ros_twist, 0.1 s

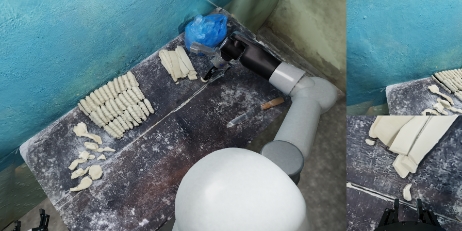R 467 -461 61, 26 10 -96, 34 -94 0, 33. L 395 432 249, 93 -25 -28, -26 -97 0, 69. Camera 133 59 1021, 27 -24 -93, -66 -75 0

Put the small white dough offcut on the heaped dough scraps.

right_twist: {linear: {x: 0.006, y: -0.002, z: 0.010}, angular: {x: 0.00, y: 0.00, z: 0.00}}
right_gripper: {position: 0.032}
left_twist: {linear: {x: 0.000, y: 0.000, z: 0.000}, angular: {x: 0.00, y: 0.00, z: 0.00}}
left_gripper: {position: 0.069}
